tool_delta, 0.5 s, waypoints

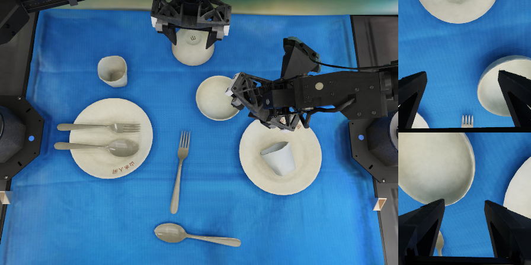R 116 574 197, -23 95 21, 84 30 -45, 36. L -6 540 344, 1 100 0, 99 -1 -12, 66. Camera 678, 2 97 24, 100 -2 0

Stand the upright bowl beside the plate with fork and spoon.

R512505503499491505501 L500500501500500500501
